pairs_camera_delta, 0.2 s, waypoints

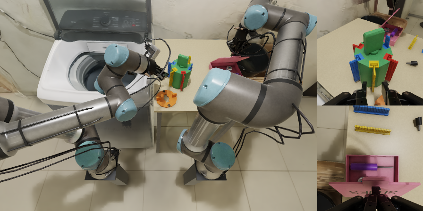R 404 -274 868, -2 53 85, -100 5 -6, 1. L 27 -161 786, 57 3 82, 57 70 -42, 31. Camera 1611, 2 -52 -85

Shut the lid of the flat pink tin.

R: position x=+2 y=+58 z=+25 rotation rx=-0.1 ry=+0.0 rz=+0.2 grip=-1 | L: position x=+0 y=+0 z=+0 rotation rx=+0.1 ry=+0.0 rz=+0.0 grip=+1
